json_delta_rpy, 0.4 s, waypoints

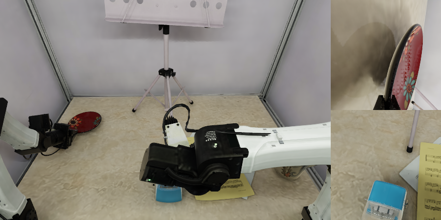R 138 -11 236, 73 20 -65, 28 -96 3, 77. L 424 425 40, 80 -21 -56, 55 -13 83, 4. Camera -181 6 666, 77 1 -64, 0 -100 -1

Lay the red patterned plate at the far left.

{"right": {"position": {"x": 0.2, "y": -0.1, "z": 0.2}, "rotation": {"roll": 0.0, "pitch": -0.1, "yaw": 0.0}, "grip": 0.82}, "left": {"position": {"x": 2.6, "y": 1.1, "z": -13.6}, "rotation": {"roll": -0.1, "pitch": -1.0, "yaw": -0.6}, "grip": 0.00}}
